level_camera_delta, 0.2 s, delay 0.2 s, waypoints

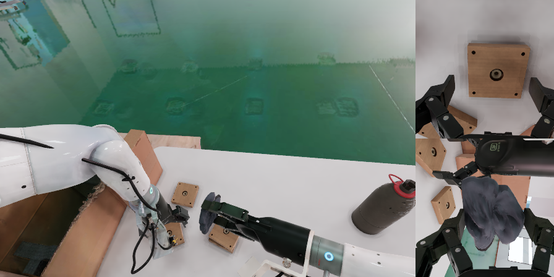R -58 536 218, -87 22 44, -20 -97 10, 73. L -199 678 221, 0 100 0, -95 0 -32, 94. Camera 712, -9 75 66, 99 12 0

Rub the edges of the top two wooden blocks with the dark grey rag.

R499500500500500500459 L494516496500501500501
